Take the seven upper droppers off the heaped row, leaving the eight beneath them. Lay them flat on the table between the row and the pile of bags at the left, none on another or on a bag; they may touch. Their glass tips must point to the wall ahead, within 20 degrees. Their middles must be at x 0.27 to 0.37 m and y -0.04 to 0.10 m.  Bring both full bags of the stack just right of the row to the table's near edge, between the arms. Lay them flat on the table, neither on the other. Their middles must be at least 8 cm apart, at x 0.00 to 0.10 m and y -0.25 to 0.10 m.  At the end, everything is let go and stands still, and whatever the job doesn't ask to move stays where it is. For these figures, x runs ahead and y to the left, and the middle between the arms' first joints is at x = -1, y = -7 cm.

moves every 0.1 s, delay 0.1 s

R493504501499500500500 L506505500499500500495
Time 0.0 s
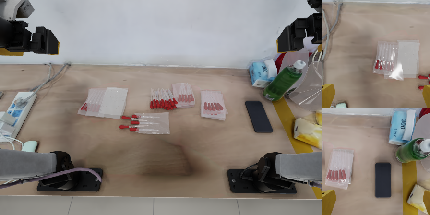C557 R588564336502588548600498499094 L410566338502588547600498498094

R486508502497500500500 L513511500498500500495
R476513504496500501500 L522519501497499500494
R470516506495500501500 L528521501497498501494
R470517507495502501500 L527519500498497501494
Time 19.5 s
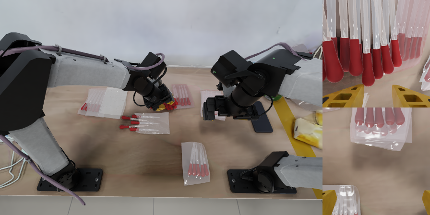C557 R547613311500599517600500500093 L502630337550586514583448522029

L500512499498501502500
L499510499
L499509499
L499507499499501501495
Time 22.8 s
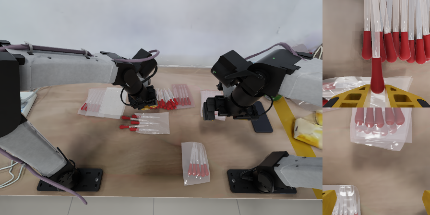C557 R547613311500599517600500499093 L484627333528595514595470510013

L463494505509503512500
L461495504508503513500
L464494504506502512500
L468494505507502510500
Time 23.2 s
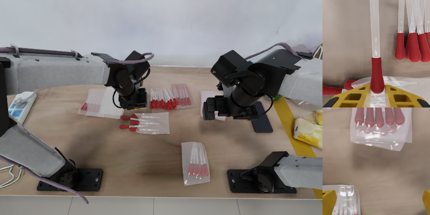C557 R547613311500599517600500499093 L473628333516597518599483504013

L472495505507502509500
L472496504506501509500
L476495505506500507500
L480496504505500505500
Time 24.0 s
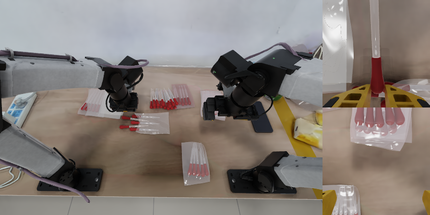C557 R547613311500599517600500499093 L462631332503598519600497499013

L490499505504498500500
L492497505504498499500
L493495505503498499500
L495493506504498499500
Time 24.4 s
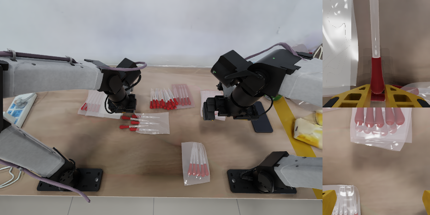C557 R547613311500599517600500499093 L461633332503598519600498499013

L496492506504498499500
L496492506504498499500
L496492506504498499500
L497493505503499499500
L498495503
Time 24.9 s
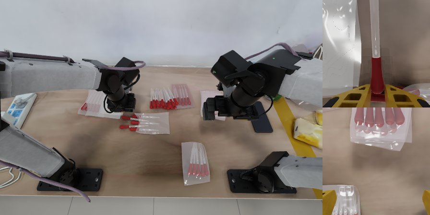C557 R547613311500599517600500499093 L460632333503598521600497500013

L499498501
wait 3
L499507501498499501500
L498515501497499502500
L498519500496499503500
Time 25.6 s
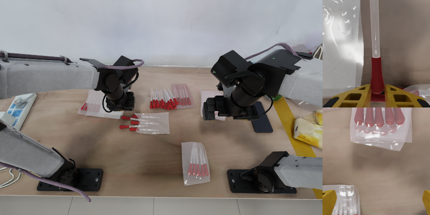C557 R547613311500599517600500499093 L460631334503597523600496500013

L497523497494499504500
L497520495494499504500
L498516497495499503500
L499512498496499502500
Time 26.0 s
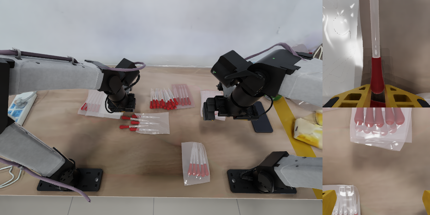C557 R547613311500599517600500499093 L459635334502598521600498500013

L500510498497499502500
L500509498497499501514
L500508499498499501510
L500509498497500501500
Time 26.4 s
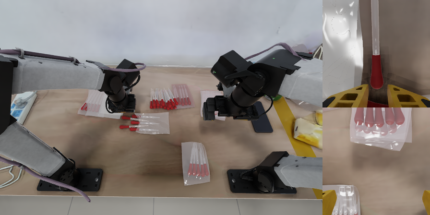C557 R547613311500599517600500499093 L459636334501598520600499501022

L499509497497500502500
L499507498497500501500
L500504499
hold
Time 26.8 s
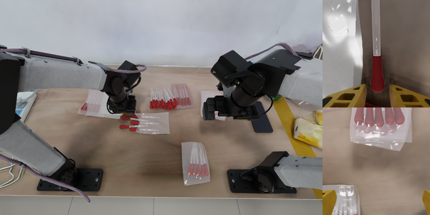C557 R547613311500599517600500499093 L459638334500598518600500501024

L502496501501500499500
L503492502503500498500
L504484504505500496500
L505477506507500495500
L506471507509500494500
L506469507510500493500
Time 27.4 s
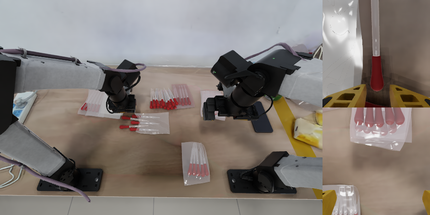C557 R547613311500599517600500499093 L459635335502598521600498501024

L515476510504497495500
L524484513499494496500
L537488518494491497500
L544492519492489496500
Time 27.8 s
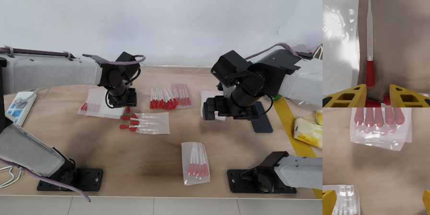C557 R547613311500599517600500499093 L463630338503597523600496505024

L545493517492489495500
L546492516492488495500
L547491516491487495500
L546492515491488495500
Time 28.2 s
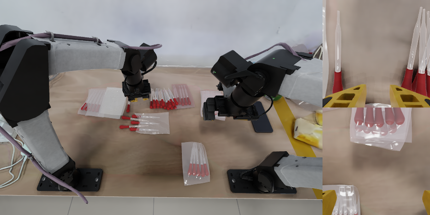C557 R547613311500599517600500499093 L474629345501599513599497516024

L547493514490487494500
L546493513490488495500
L545494512491489495500
L535496507494492495500
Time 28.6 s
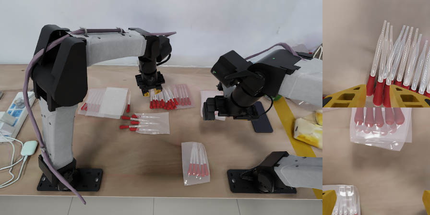C557 R547613311500599517600500499093 L486629351501600502596499529024

L530497505495493495500
L526497503495494496500
L526498504496495496500
L523499501496496497500
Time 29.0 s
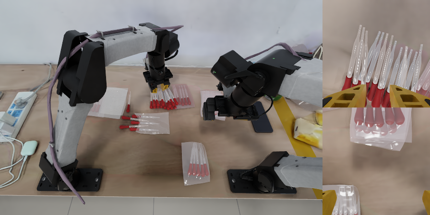C557 R547613311500599517600500499093 L493629355503600498593498536024

L520499499496497497500
L518499499497498498500
L516501499498499498500
L515503499
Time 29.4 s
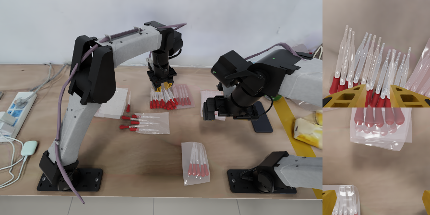C557 R547613311500599517600500499093 L496629357503600495592499539024

L515503498
L514502498
L512500496
L510499494
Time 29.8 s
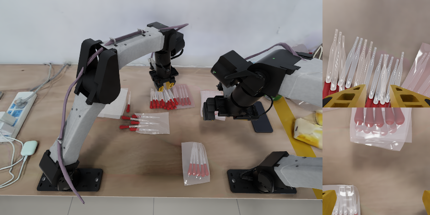C557 R547613311500599517600500499093 L498631359504600495592499540024

L509497494
L509497494
L509497494
L507499495
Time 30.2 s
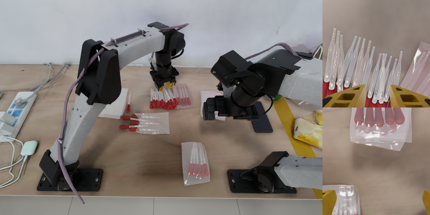C557 R547613311500599517600500499093 L499631358504600495592498540024

L504500496
L501501498
hold
hold
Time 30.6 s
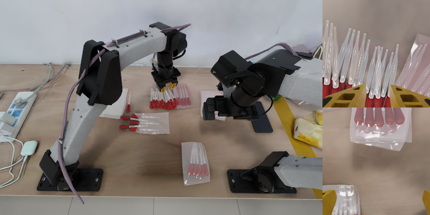C557 R547613311500599517600500499093 L501630357505600494592498539024

hold
L500502499499502500500
L501505497499503501500
L501508497499503501500
L500510498499503501500
L500507498
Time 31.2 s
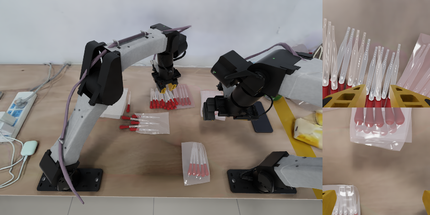C557 R547613311500599517600500499093 L501632356504600493592499539024

L499509498498502502500
L499511498498502502500
L500510499
L500508499
